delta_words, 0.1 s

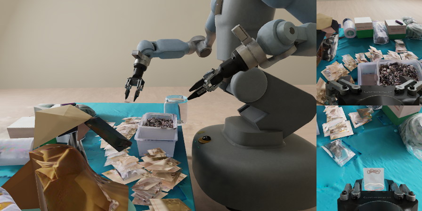R -142 307 1284, -25 82 -52, -90 0 44, 48. L 94 175 789, -79 59 16, 16 -4 99, 104. Camera 375, 0 26 97, 100 0 0

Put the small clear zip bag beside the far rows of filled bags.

R left 14 down 2 near 26 tipaway 0 close 44
